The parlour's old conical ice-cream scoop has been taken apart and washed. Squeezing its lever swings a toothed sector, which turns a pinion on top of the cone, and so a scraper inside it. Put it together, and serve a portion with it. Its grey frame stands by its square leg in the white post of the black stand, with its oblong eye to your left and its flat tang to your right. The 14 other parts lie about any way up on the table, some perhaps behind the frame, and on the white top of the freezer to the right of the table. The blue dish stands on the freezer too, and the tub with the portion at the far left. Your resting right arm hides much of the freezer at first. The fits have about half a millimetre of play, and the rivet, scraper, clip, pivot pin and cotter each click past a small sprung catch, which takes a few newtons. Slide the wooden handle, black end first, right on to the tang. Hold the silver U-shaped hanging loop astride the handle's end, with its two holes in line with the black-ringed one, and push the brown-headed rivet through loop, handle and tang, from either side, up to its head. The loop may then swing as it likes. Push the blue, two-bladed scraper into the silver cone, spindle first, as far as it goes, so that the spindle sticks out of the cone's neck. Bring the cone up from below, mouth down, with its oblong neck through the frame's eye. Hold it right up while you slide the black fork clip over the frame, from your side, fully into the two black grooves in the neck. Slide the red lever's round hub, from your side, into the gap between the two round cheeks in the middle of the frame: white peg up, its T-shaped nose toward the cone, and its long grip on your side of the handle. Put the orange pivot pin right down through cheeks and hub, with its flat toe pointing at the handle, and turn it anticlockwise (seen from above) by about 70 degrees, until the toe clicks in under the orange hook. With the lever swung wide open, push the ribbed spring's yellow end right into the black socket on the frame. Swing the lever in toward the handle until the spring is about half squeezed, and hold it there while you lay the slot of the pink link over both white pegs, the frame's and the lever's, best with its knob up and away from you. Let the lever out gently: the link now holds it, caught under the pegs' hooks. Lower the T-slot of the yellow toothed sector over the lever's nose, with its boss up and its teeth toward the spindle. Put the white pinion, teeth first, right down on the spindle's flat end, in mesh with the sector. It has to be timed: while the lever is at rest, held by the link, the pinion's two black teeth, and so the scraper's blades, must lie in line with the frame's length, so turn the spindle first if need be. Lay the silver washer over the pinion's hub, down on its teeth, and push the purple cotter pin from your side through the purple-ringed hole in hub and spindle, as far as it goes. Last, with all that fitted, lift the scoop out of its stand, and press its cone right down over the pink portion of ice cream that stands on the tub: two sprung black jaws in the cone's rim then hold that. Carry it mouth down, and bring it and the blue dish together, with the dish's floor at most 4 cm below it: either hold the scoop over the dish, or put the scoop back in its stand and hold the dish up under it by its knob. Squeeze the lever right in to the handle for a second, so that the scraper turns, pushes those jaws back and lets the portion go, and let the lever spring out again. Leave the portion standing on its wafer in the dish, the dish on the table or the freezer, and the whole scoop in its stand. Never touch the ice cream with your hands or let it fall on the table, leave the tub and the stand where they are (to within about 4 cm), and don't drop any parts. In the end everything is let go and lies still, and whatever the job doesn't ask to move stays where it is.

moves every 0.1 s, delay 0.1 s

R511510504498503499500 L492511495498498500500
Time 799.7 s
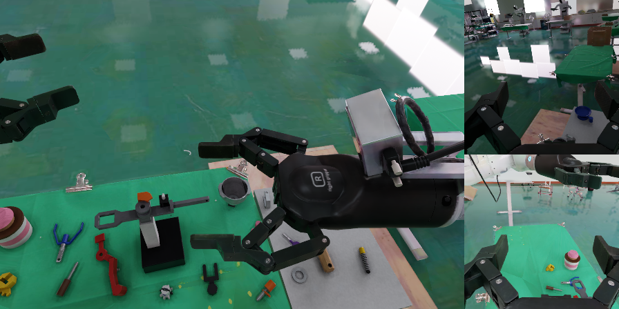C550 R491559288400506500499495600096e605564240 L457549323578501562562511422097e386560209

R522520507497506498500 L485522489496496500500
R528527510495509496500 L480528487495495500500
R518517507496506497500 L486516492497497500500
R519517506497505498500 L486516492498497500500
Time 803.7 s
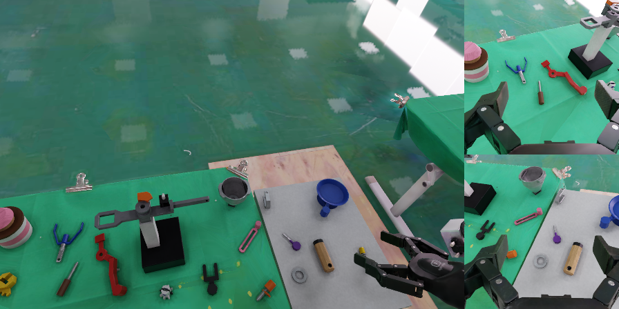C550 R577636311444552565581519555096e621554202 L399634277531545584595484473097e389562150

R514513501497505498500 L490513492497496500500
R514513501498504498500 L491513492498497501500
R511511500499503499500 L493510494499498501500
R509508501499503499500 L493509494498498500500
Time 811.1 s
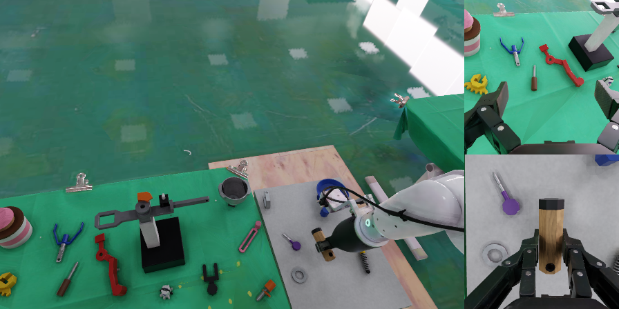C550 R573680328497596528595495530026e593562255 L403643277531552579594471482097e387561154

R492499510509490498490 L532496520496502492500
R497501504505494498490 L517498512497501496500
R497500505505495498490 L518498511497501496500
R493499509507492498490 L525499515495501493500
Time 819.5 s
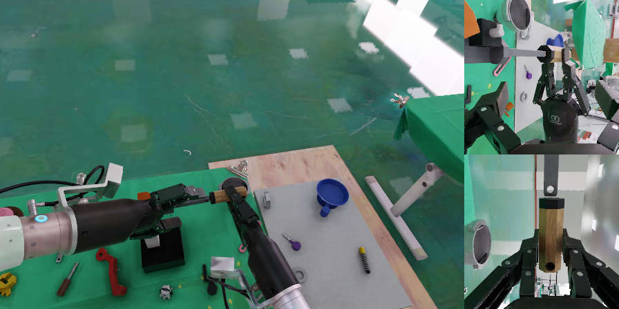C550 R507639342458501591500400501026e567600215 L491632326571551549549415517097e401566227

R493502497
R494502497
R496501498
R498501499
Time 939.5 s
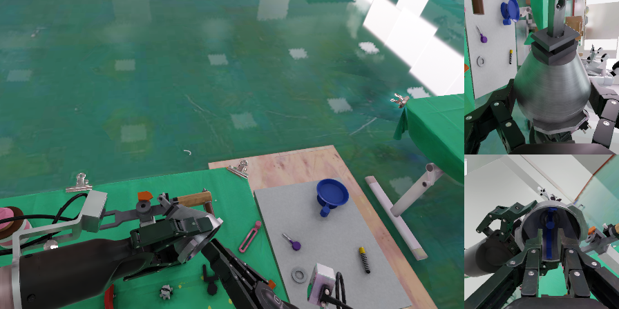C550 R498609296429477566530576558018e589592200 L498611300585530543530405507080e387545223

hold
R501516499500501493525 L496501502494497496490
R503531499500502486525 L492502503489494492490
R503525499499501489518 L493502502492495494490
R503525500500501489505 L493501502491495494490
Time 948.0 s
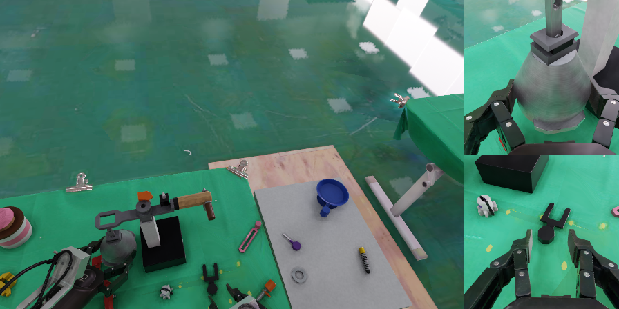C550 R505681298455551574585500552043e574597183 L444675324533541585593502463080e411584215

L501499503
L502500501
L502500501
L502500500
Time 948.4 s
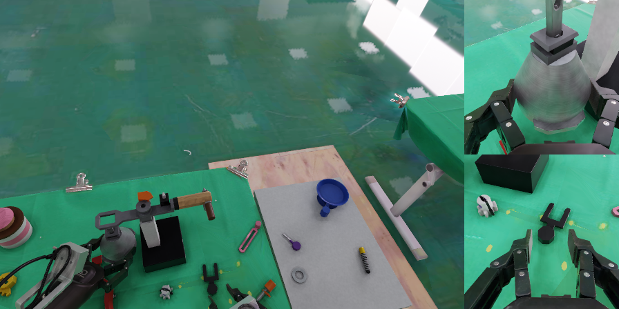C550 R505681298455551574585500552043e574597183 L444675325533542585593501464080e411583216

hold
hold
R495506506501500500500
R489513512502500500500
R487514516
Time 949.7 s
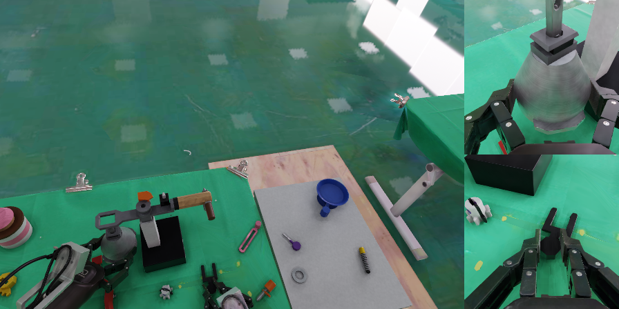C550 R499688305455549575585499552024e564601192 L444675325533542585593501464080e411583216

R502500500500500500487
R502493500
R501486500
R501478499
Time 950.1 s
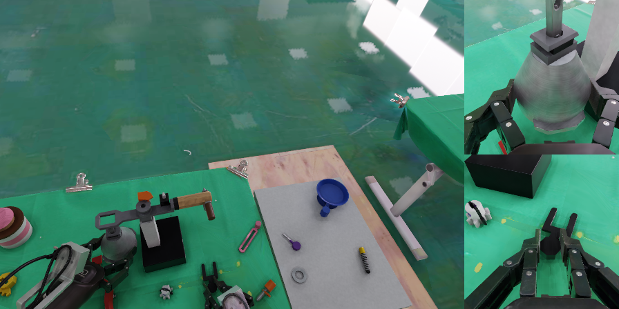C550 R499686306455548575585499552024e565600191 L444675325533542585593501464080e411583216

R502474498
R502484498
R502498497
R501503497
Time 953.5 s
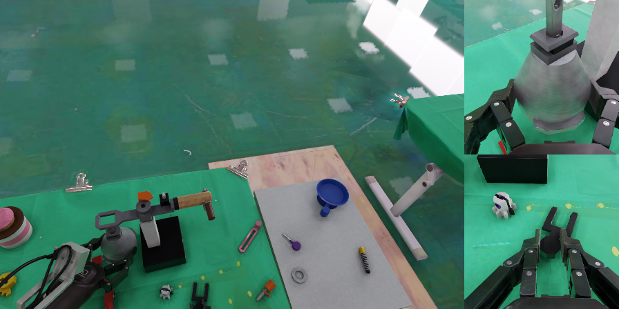C550 R492688293474550582595501530023e559602195 L444675325533542585593501464080e411583216

R501500500500500500513
R500500500500500500510
hold
hold
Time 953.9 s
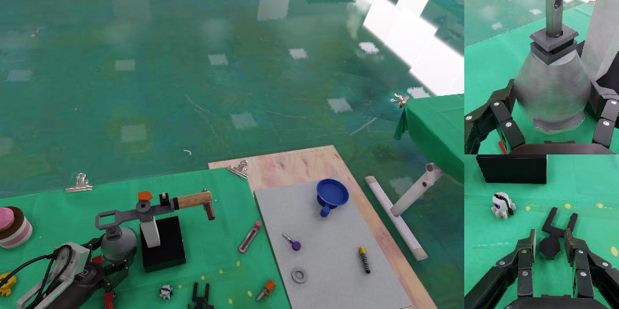C550 R492688293474550582595501530035e559602194 L444675325533542585593501464080e411583216

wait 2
R504493487
R508485474
R507491482500494501500
R502497498501487501500
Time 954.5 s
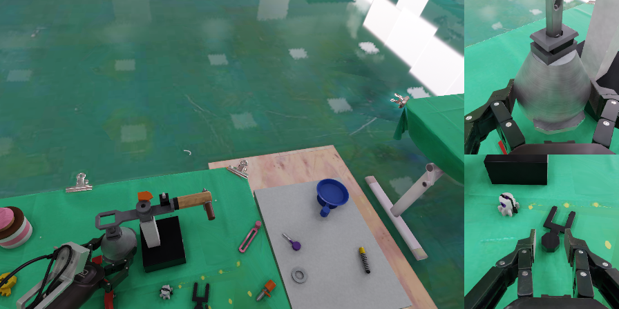C550 R493684288472550582595502531035e564601192 L444675325533542585593501464080e411583216

R501496515503483500509
R497495520503481499509
R498497517502480498506e538485548
R502498512501481498500e535481549
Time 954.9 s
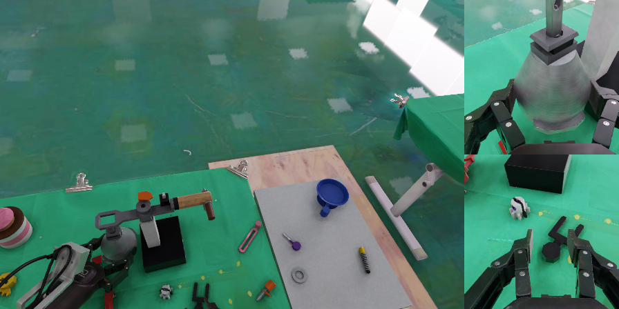C550 R491682292453547574585503552042e578597203 L444675325533542585593501464080e411583216

R508499504501480497500
R512499499502480497500
R519497492502480496500
R521493488502480497500
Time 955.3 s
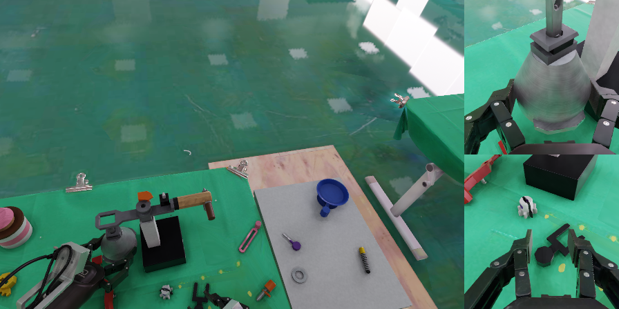C550 R492681293437547562571504570043e590590219 L444675325533542585593501464080e411583216

R525488488502480497500
R525485487502479496500
R514492495501487497500
R504501502502494498500
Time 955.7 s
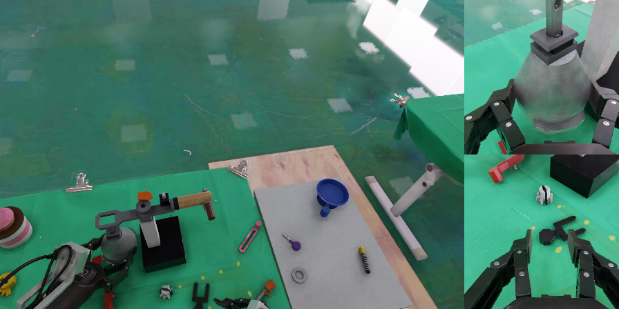C550 R501677287423549541548501588043e598576235 L444675325533542585593501464080e411583216

R495505499500497500500
R493506499500497500500
R493505501
R494504500500498500500
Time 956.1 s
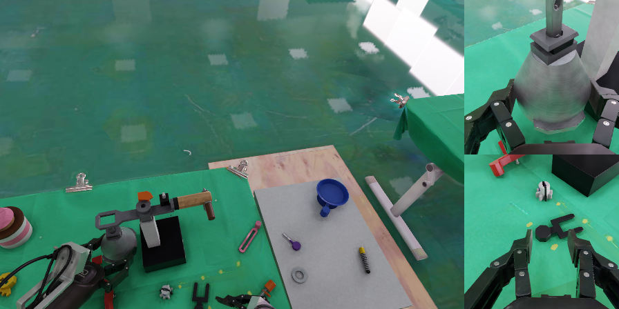C550 R501678288422550538544500590043e596576238 L444675325533542585593501464080e411583216

R496502498
R498500499
R498500498
R499500498
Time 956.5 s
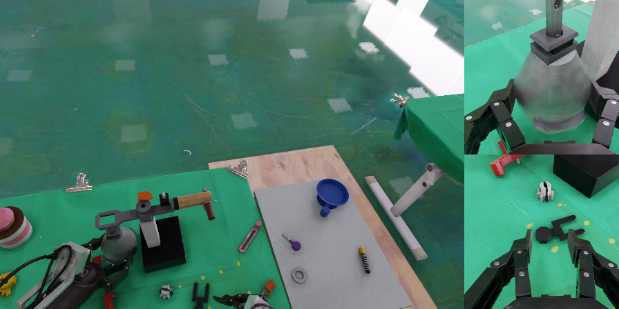C550 R500679289422550537543500590043e595577239 L444675325533542585593501464080e411583216

R499501498
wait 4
R492507501
R483513503501501500500
R479514503
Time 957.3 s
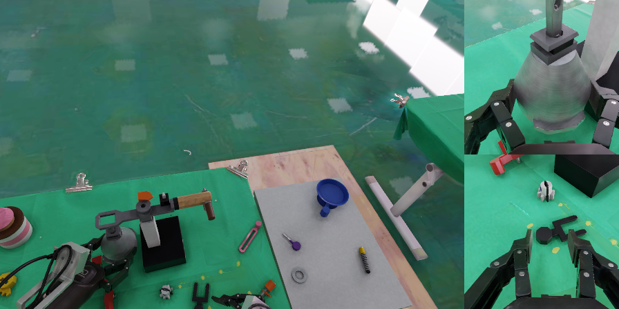C550 R498681289422550537543499590043e593578239 L444675325533542585593501464080e411583216

R481514504
R487510506
R489507502
R494504500500500501467
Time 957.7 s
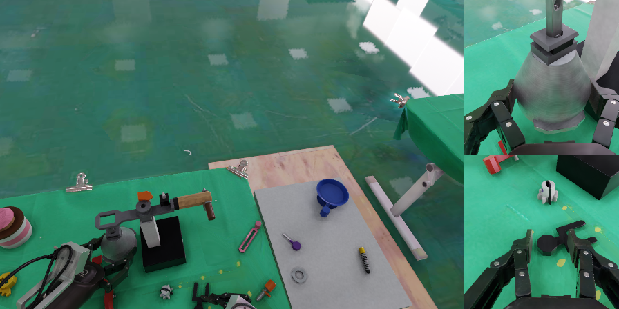C550 R492686291422550538544499590043e586584239 L444675325533542585593501464080e411583216

R497501499500501501467
R499500498500500500477
R501500500500500500488
R502500502500501500488
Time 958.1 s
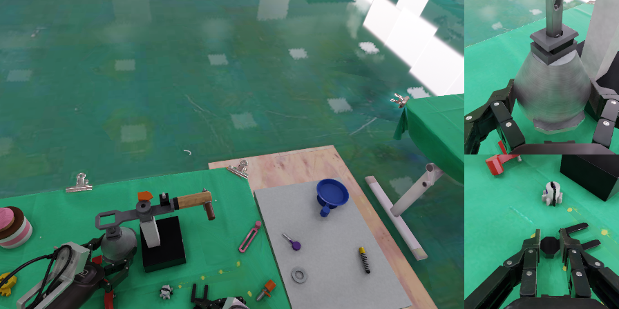C550 R490686290422549538544499590023e584585238 L444675325533542585593501464080e411583216

R502500502500501500488
R501493501
R501485501
R502475504
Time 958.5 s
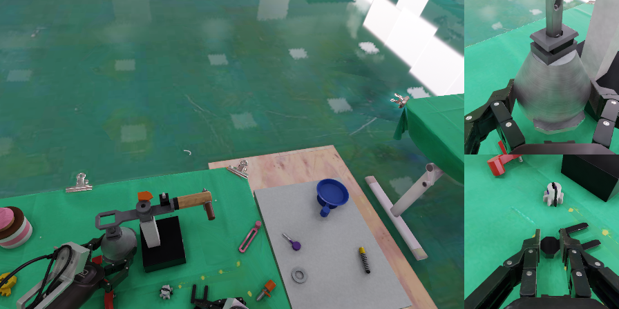C550 R490685289422549538544500590023e586584238 L444675325533542585593501464080e411583216

R504471505
R505481506
R505494505
R503500503
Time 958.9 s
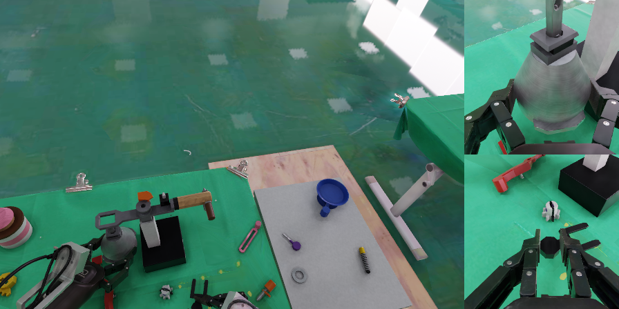C550 R490676290422549538544500590023e593578239 L444675325533542585593501464080e411583216

R500499502
hold
R499498501
hold
hold
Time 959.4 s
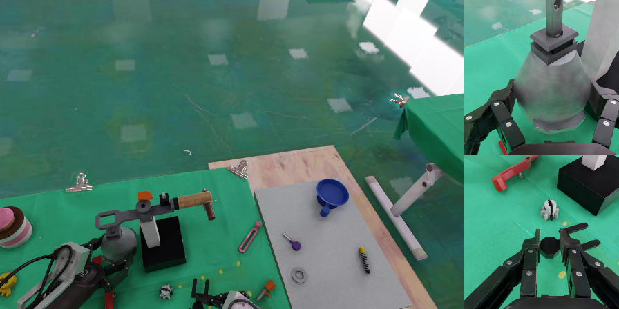C550 R490677290422549539544500590023e594577239 L444675325533542585593501464080e411583216

hold
hold
R492489504500497500490 L501500501
R482477506500494501490
R477470509501493501490 L501500501
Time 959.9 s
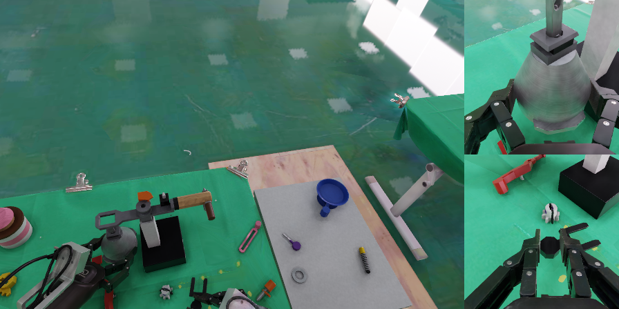C550 R488674291421549537542500591023e594576241 L445675325533542585593501464080e411583216

R485481505501495500490
R486481504500496500490
R482478503499495500490 L499499502
R477470507501494500490 L499499502
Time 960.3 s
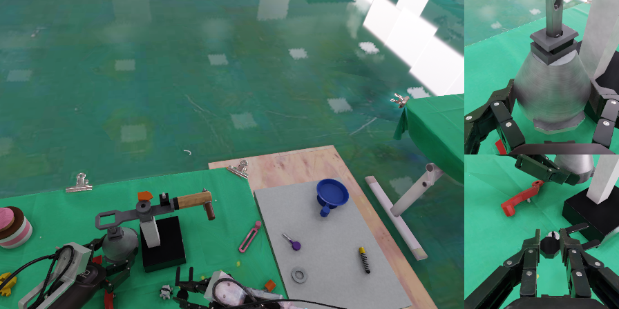C550 R481664294418548531536501593023e594569248 L445675325533542585593501463080e411583216

R485480505501495500490
R485481503500495500490
R481478502500494499490
R473468505501494501490e492481517
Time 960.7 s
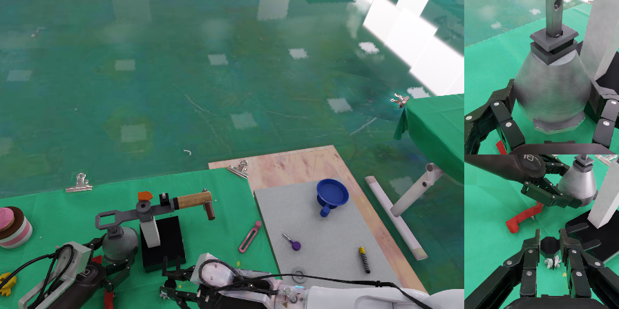C550 R475655296416549525529501596023e592562255 L445675325533542585593501463080e411583216

R482479503501496500490e495489511
R483481501502495500490
R478476501501495500490
R473470502501494500490
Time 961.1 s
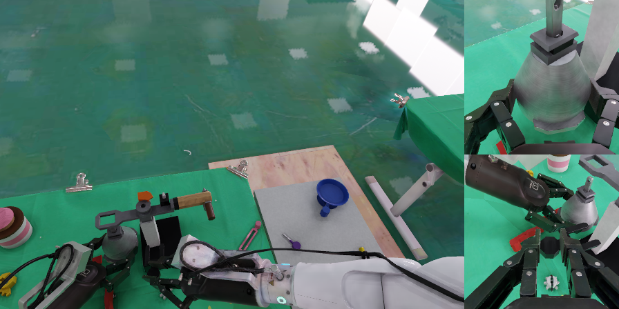C550 R467646298415548521524500597023e589556261 L445675325533542585593501463080e411583216

R481479500500495500490
R481482499501495499490
R476480496501494499490
R470474496501493500490
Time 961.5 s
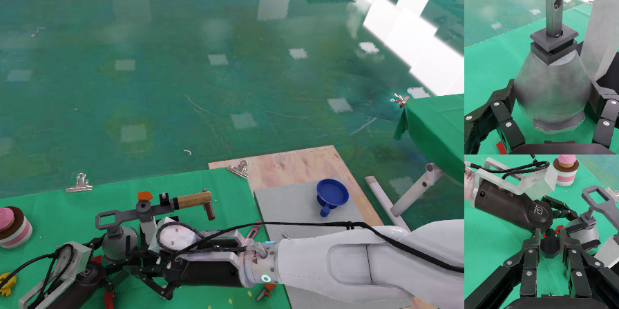C550 R459637299414549516518499598023e584548267 L445675325533542585593501463080e411583216

R479482496501495500490
R483495496501496499490
R483505496500497499490
R486509499 L500492500
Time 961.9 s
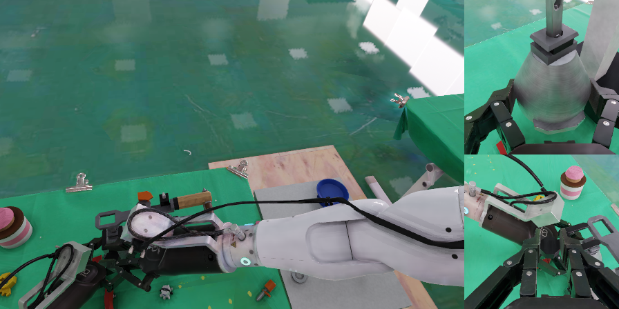C550 R451631299413549512512498599023e577543272 L445675325533542585593501463080e411583216

R493511500 L500486500
R498513500 L497484501
R498508498 L496492500e489495495
R498504496 L498494499e492497494
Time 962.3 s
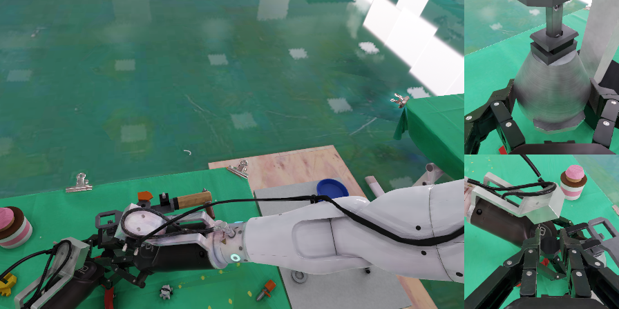C550 R448634301413549511511498599023e573544273 L445670326533542585593501463080e405579216

R499503496 L499494498
R500502496 L500494498
R500502496 L498492501
R499502497 L499493500
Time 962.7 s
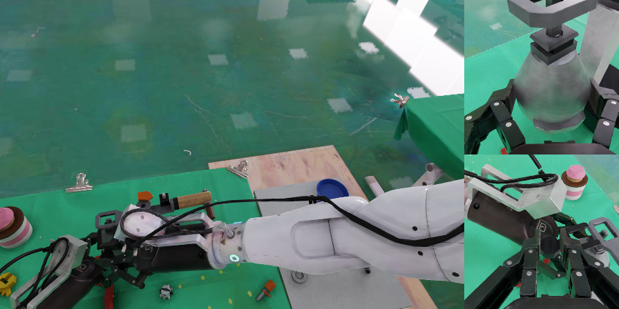C550 R448634300413549511511498599023e572545273 L446667325533542585593501463080e402577215

L499493500
L499495500
L498497500
hold
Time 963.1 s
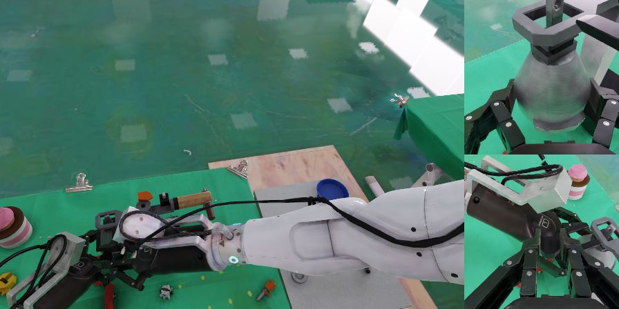C550 R448635300413549510511498599023e572545273 L445665325533542585593501463080e400575215

hold
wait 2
L499499500500501501490
L498498500500502502490
L499495499
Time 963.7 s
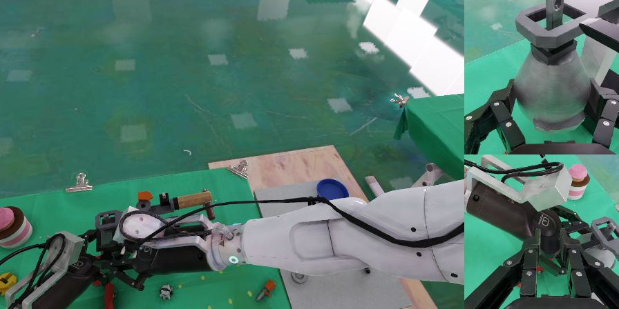C550 R448635300413549510511498599023e572545273 L445664326533542585593501463080e399574214

L501494498
L500493499
L498491501
L499488501
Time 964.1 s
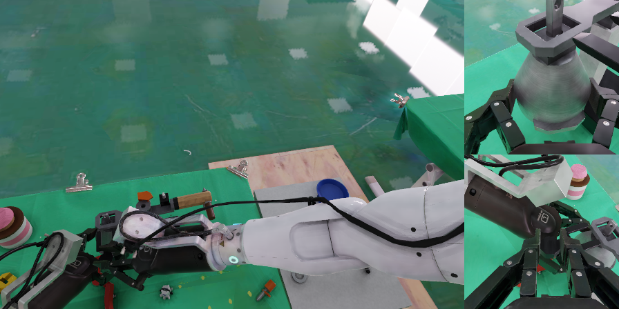C550 R448635300413549510511498599023e572545273 L445662325534543584592502462080e397572214

L501488500
L500493500
L500498500
L500498501
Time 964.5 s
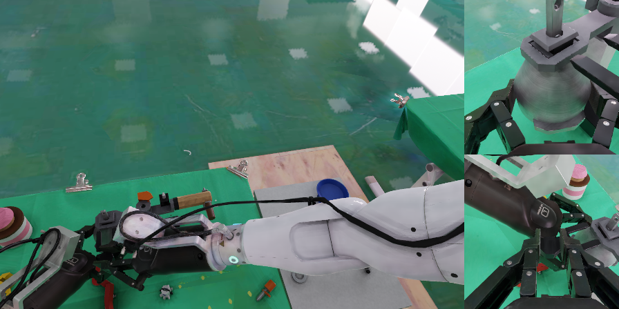C550 R448635300413549510511498599023e572545273 L445659325534543584592502462080e394570213

L500498501
L500498501
L500498501
L500498501
L500498501
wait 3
R499501503500500500508
R497503507
R496504508500501500500
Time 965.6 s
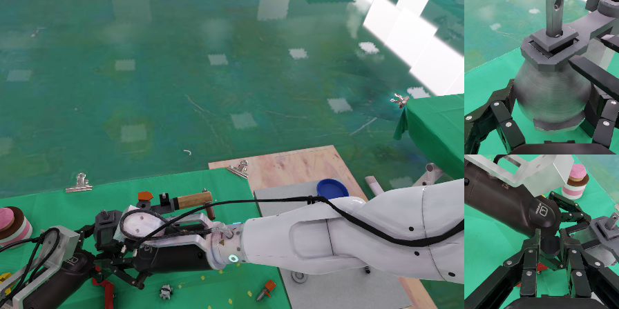C550 R448635301413549510511498599024e571545273 L445659325534543584592502462080e394569213

R495504506500501501500
R496502503
R497501503
R497501503
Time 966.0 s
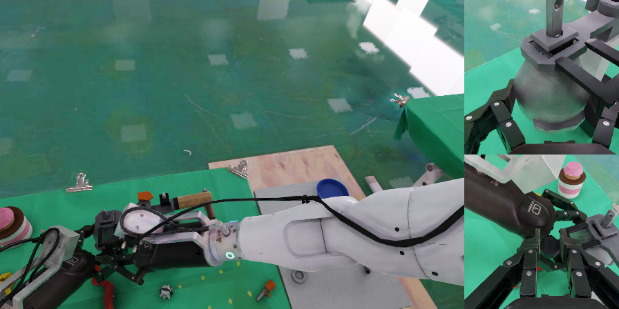C550 R447637303413549511512498599024e569547274 L445659325534543584592502462080e394569213

R498501504
R498500504
R498500506
R498500507
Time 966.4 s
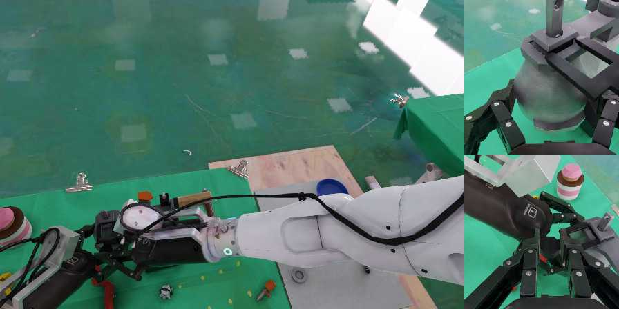C550 R446637305413548511512499599024e567548274 L445659325534543584592502462080e394569213

R498500506
R499499503
hold
hold
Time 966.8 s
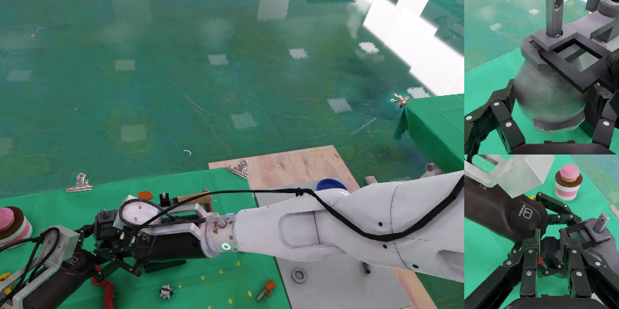C550 R445637306413548511512499599024e565547274 L445658325534543584592502462080e394569214

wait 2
R500500503500501499500
R498499505499501498500
R498499508
R497500510
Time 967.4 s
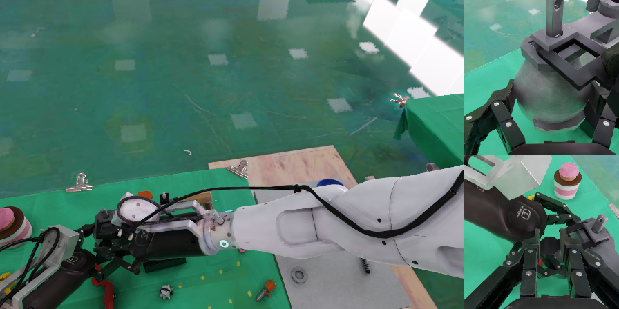C550 R445637307414549511513500599024e565546275 L445658325534542584592502462080e394569214

R497500508
R498500507
R498499505
R498500505
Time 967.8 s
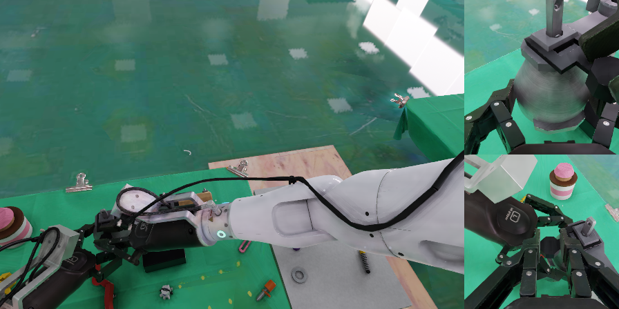C550 R444637311414550511513500599024e561546276 L445658325534542584592502462080e394569214

R498500506
R498499506
R499500502
R499500502
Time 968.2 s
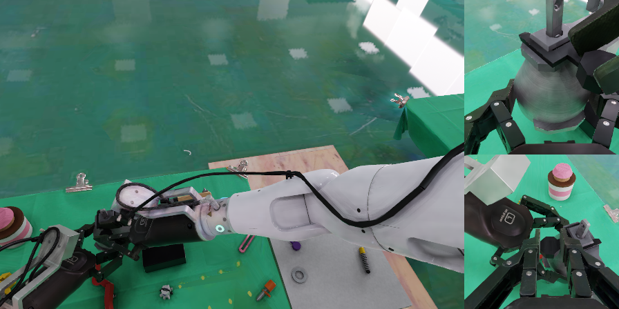C550 R443637312414550511512499599024e559546276 L445658325534542584592502462080e394569214

R500500502
R500499502
R500499502
R500500502
R500500502
R500499502
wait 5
R500500502500500500514 L500500500500500500517
R500500502500500500512 L500500500500500500517
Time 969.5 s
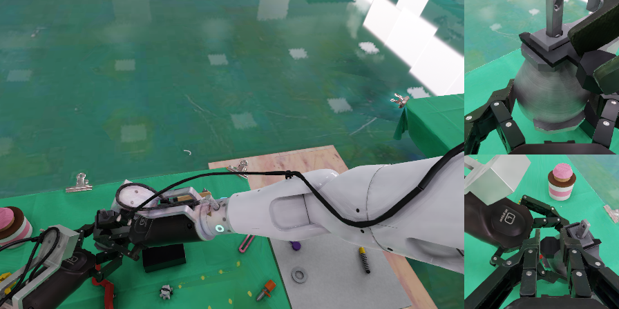C550 R443637313414550511512499599025e559546276 L445658325534542584592502462081e394569214

R500500499500500500508 L500501499500500500514
R500500496 L500502499
L500502499
L500502499
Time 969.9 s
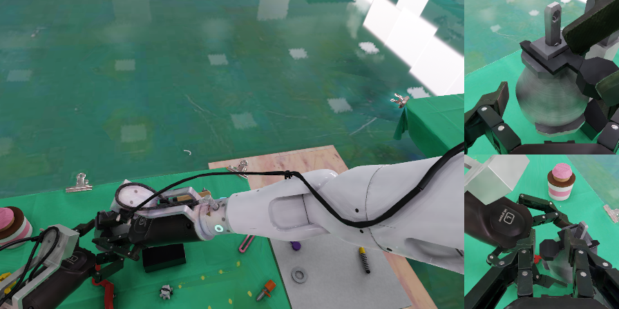C550 R443637313414550511513499599035e559546276 L445658325534542584592502462096e394569213

hold
R506496499 L489497490
R511493498 L479492480
R509496501 L482495484
R516493500 L487498484496499498500
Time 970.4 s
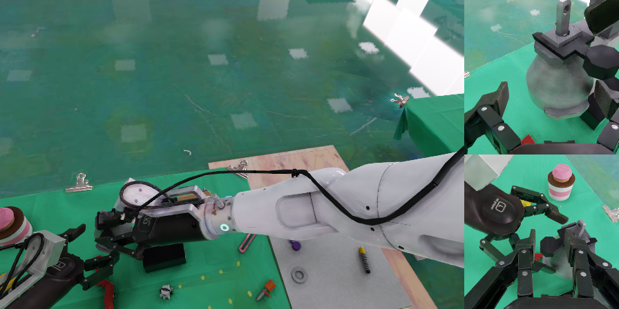C550 R445636312414550511512500599035e561545276 L441656322534542584592502462096e391567211

R524487496 L488498478493498495500
R519491500 L485506480488496494500
R508498503 L493514484485495493500
R501501499 L497517489485494493460
